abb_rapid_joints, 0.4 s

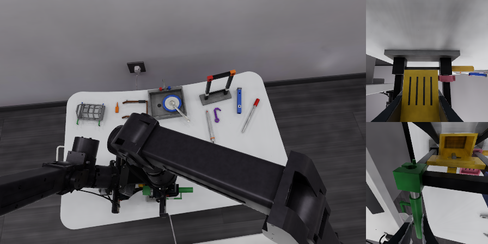R joints 55 127 108 -84 -6 -30, 200 12 148, -29 -13 -95, 96 -11 -27, 13. L joints -17 108 40 -7 48 -106, 241 92 66, -9 -76 -64, 99 -11 0, 40. Camera 135 -7 743, 37 -5 -93, -13 -99 0
T_ROB_R: MoveAbsJ [55.5,127.3,108.0,-84.5,-6.1,-30.3], vmax, fine, tool0;
T_ROB_R: g_MoveTo 12.5;
T_ROB_L: MoveAbsJ [-16.6,107.8,40.1,-6.8,48.4,-106.4], vmax, fine, tool0;
T_ROB_L: g_MoveTo 39.9;

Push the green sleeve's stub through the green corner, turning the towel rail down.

T_ROB_R: MoveAbsJ [56.2,129.9,112.3,-86.0,-6.3,-29.5], vmax, fine, tool0;
T_ROB_R: g_MoveTo 0.0;
T_ROB_L: g_MoveTo 0.0;
